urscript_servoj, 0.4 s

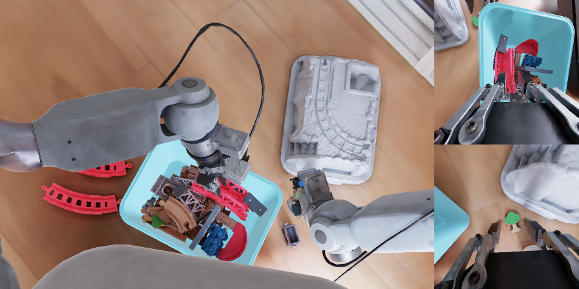R joints -2 57 -108 91 102 5 37, 321 -169 23, 33 9 -94, 46 -89 8, 50. L joints 21 -57 50 -92 6 39 66, 283 24 146, -26 -23 -94, -94 26 20, 25. Camera 107 4 1203, 25 4 -97, 17 -99 0
servoj([-0.0382, 0.9898, -1.8840, 1.5950, 1.7804, 0.0830, 0.6404]) # right
rq_move(128) # right
servoj([0.3581, -1.0001, 0.8728, -1.5972, 0.1017, 0.6786, 1.1600]) # left
rq_move(192) # left

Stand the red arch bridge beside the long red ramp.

servoj([0.0229, 0.9376, -1.8945, 1.7111, 1.7737, 0.0669, 0.6887]) # right
rq_move(126) # right
servoj([0.3989, -1.0338, 0.8890, -1.5457, 0.1159, 0.6579, 1.1155]) # left
rq_move(255) # left
